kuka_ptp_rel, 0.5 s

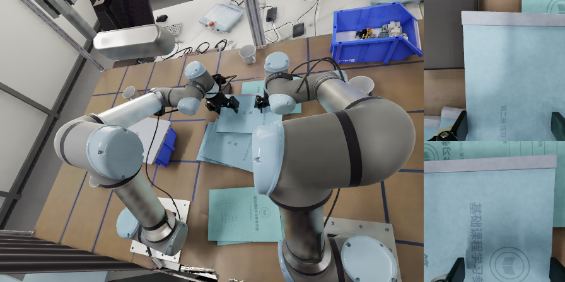R joints 100 -67 106 -131 -82 13, 539 -100 63, 0 15 -99, -4 -99 -15, 88. L joints -100 -114 -104 -51 82 -8, 549 103 64, 0 -15 -99, -4 -99 15, 88. Camera 4 -215 927, 39 37 -84, 15 -93 -34

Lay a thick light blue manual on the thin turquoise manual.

R: PTP_REL {A1 -1.63, A2 1.90, A3 -3.01, A4 1.47, A5 0.08, A6 -2.20}
L: PTP_REL {A1 -0.96, A2 -2.94, A3 4.55, A4 -1.47, A5 0.01, A6 -0.97}
L: GRIP(87.3)
